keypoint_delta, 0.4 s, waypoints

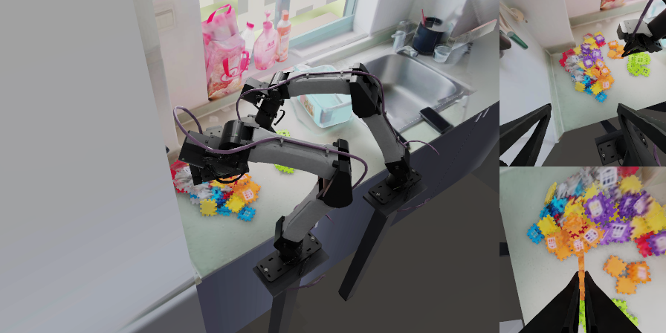R 20 963 912, -34 91 -24, -38 10 92, 5. L -79 795 674, -18 80 58, 95 0 31, 90. Camera 1093, 1 76 65, 100 -1 0

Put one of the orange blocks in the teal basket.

R593460599485503527507505521 L500500500
